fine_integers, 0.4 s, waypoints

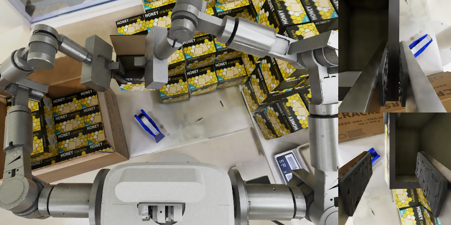R 421 93 464, 14 43 -89, 99 0 15, 41. L 424 178 406, 0 -44 -90, -100 -1 0, 7. Camera 52 -37 1179, 29 5 -95, 0 -100 -5
42056,9289,46424,-19896,-20676,-6129,4112,42423,17826,40570,19805,-19544,4579,722

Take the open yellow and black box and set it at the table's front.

42872,10003,40507,-19694,-19787,-4406,3999,42424,17826,40573,19806,-19551,4592,0
